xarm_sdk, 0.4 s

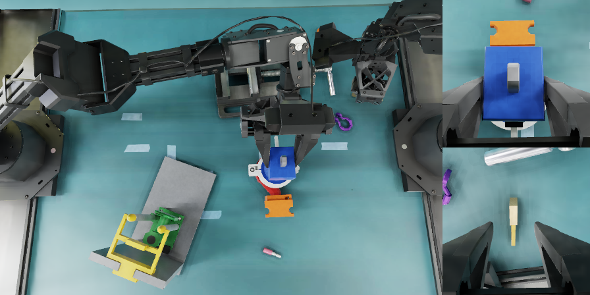R 140 -296 56, -3 -15 -99, 98 -20 0, 34. L -43 -99 128, -71 0 -70, 0 100 0, 46. Camera -142 2 673, 23 2 -97, -1 -100 -2
right.set_servo_cartesian([139.8, -296.4, 55.9, 180.0, 8.9, 78.6])
right.set_gripper_position(377)
left.set_servo_cartesian([-43.4, -98.7, 128.0, 179.8, -45.4, -179.8])
left.set_gripper_position(504)

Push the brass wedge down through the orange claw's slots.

right.set_servo_cartesian([139.4, -298.4, 31.1, 179.9, 9.4, 78.2])
right.set_gripper_position(374)
left.set_servo_cartesian([-46.3, -94.9, 121.1, 178.0, -45.1, -179.1])
left.set_gripper_position(363)
